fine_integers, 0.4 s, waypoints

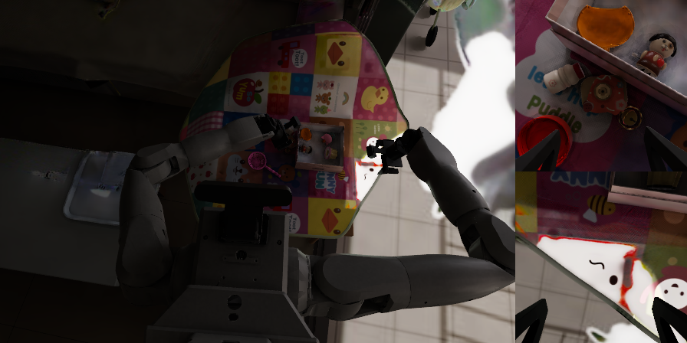R 482 -483 148, -2 26 -97, 100 9 0, 89. L 600 -111 75, 22 -39 -90, -89 -46 -2, 72. Camera -18 -38 1322, 35 2 -94, 6 -100 0
48227,-48315,14788,-19864,-21636,-2562,8861,60013,-11089,7487,24378,-14933,5826,7154

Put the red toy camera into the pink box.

48220,-48312,14781,-19859,-21638,-2562,8960,60583,-13127,1917,24380,-14944,5632,7104
